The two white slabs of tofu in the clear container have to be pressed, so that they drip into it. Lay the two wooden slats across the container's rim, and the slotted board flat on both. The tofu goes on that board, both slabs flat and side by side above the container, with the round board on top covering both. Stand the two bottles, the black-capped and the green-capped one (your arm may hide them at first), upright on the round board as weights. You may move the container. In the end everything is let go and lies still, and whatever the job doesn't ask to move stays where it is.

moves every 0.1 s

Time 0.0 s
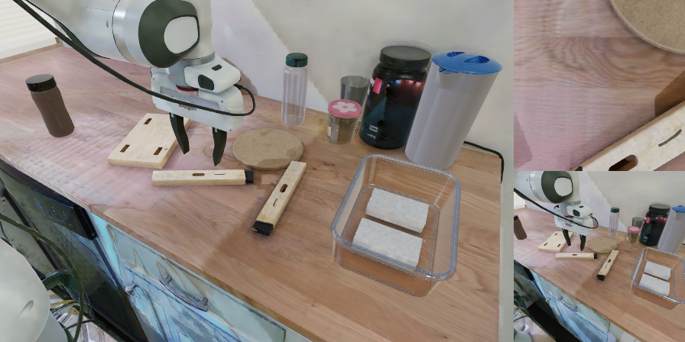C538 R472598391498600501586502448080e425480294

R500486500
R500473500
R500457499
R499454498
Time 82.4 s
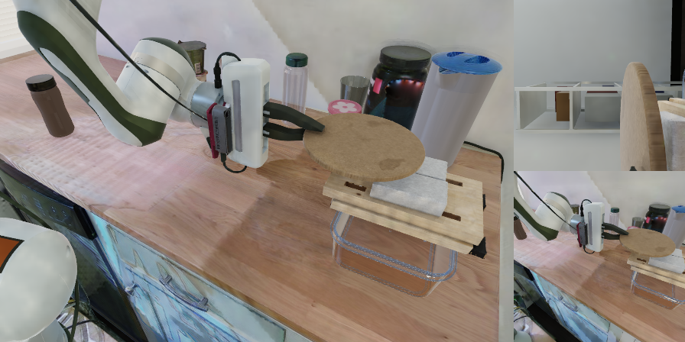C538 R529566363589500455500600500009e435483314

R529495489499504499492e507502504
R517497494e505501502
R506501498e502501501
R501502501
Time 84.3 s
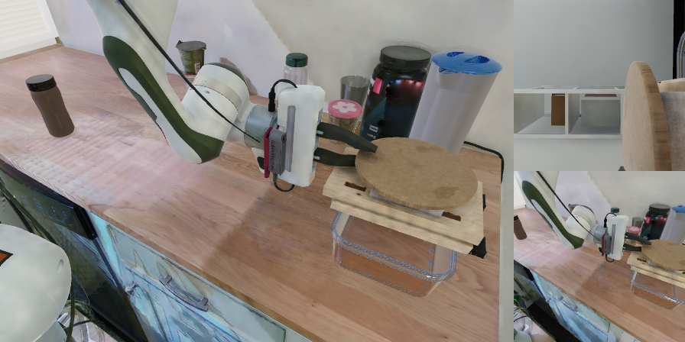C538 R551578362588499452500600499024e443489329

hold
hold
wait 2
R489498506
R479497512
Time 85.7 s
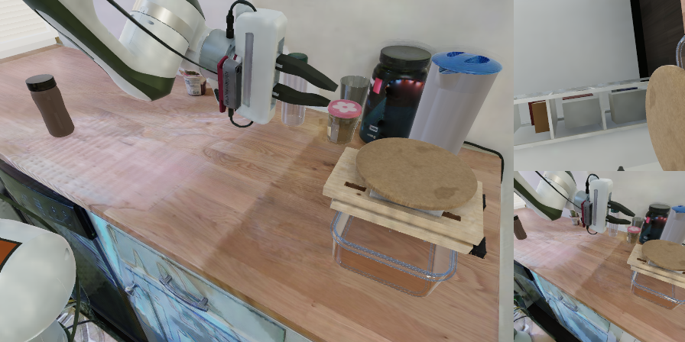C538 R530552372587518454492597523025e435481305

R471464511515500506500
R471464511515500506500
R483480505508500503500
R495495500
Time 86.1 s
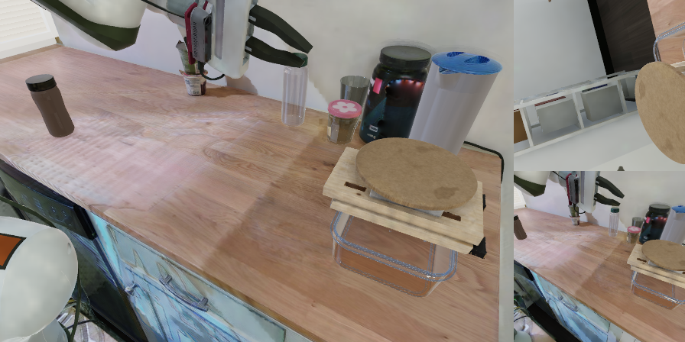C538 R521540375586530458486591538025e433480294

R503506499
R502501502
R501498500
hold
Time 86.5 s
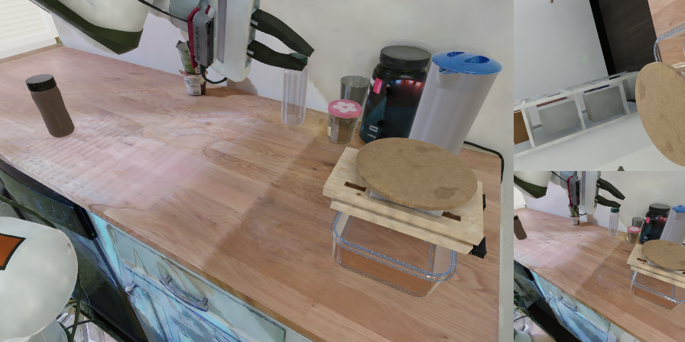C538 R521541375586530458487592538025e433480295

hold
hold
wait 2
R499502502501500500500e500500500
R494506506504500501500e500500501
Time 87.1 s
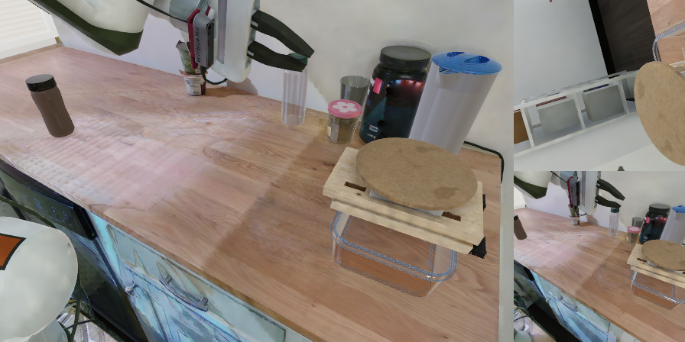C538 R521541376586531459486591539025e433480295

R487513511508500503500e500500503
R479518517512501505500e499500504
R472522522515502506500e499500506
R465526527517503507500e499500508
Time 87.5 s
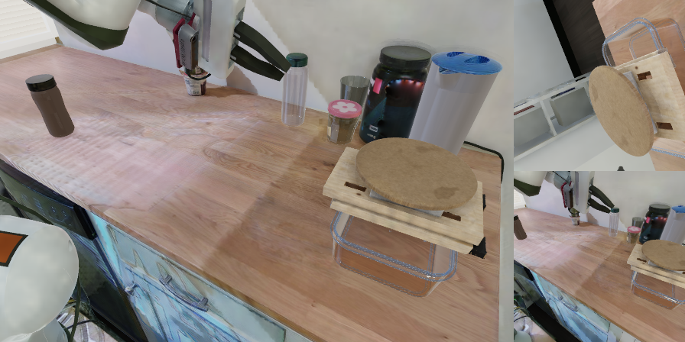C538 R511549384583545465481580557025e432480295

R459530530520504509500e498500509
R452531533522505511500e497500509
R445529535523507512500e497500509
R437529537524510513500e497500511
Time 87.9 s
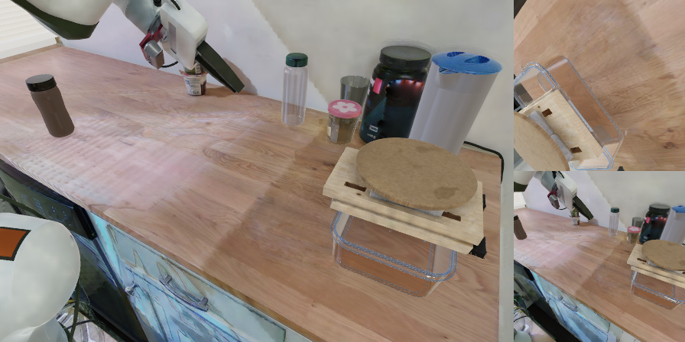C538 R489562398571567479476551583025e431480298

R430528538524512515500e497500512
R426525537524514517500e496501510
R422520536523516518500e496501509
R419516534521517519500e495501510
